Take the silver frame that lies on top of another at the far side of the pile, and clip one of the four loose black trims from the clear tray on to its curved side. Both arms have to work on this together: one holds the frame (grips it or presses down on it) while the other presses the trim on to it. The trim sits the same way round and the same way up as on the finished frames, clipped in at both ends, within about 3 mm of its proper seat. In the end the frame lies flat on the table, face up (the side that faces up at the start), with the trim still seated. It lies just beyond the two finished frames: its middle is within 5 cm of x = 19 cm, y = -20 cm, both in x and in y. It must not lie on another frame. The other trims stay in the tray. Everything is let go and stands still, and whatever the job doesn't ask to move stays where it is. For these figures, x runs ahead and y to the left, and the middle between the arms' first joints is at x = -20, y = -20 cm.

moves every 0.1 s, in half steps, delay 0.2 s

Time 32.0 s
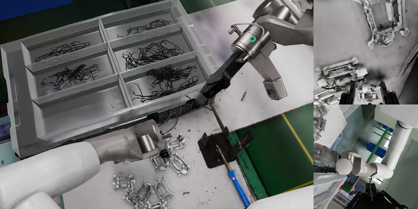C563 R522634322433537436508418444002e630604320 L509723326525594522470486594049e440615271

R494688499551482464500e444494519
R503694507557478465500e436496519
R508686514560474468500e432496517
R511668520562470472500e431498514
R506648523561468478500e429500512
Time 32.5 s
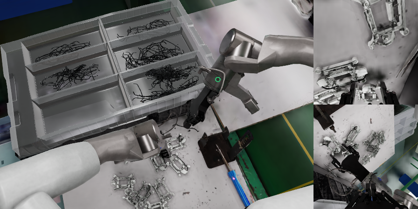C563 R520679325457580458497452412002e617603324 L509723326525594522470486594049e440615271

R500624522557466486500e434502509
R495600517550466490500e436504505
R490578510542468493500e443506502
R485558506535472498500e451506502
R486540500524478500500e464504500
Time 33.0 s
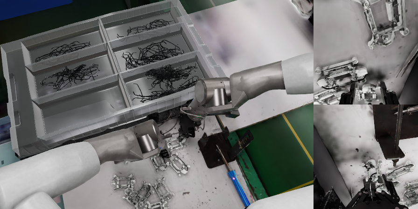C563 R519710333475597497520502402002e602603327 L509723326525594522470486594049e440615271

R494524497513486498500e478504500
R499512496504494499500e490502500
R501508496
R503506496
R503504496
